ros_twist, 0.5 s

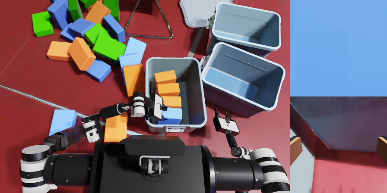R 404 -456 196, 93 3 -36, -10 -93 -35, 74. L 363 -94 238, -3 -57 -82, -100 6 -1, 64. Camera -44 30 1406, 41 1 -91, 3 -100 0

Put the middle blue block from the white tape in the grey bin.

right_twist: {linear: {x: 0.000, y: 0.000, z: 0.000}, angular: {x: 0.00, y: 0.00, z: 0.00}}
right_gripper: {position: 0.074}
left_twist: {linear: {x: -0.002, y: -0.001, z: -0.054}, angular: {x: -0.01, y: 0.00, z: -0.02}}
left_gripper: {position: 0.074}
